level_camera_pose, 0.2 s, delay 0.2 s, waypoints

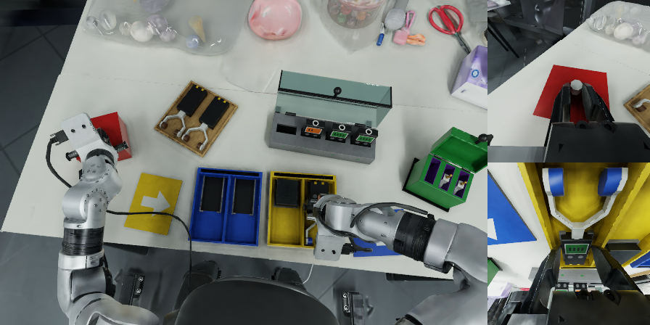R 161 668 144, 2 95 30, -100 -1 8, 45. L -317 619 294, -42 49 76, 88 1 47, 16. Camera 692, 0 94 35, 100 0 0
R540667286502595530400499508045 L421655324458549576588501547016

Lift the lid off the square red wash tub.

R538659288502595530400499508044 L421652324458549576588501547005
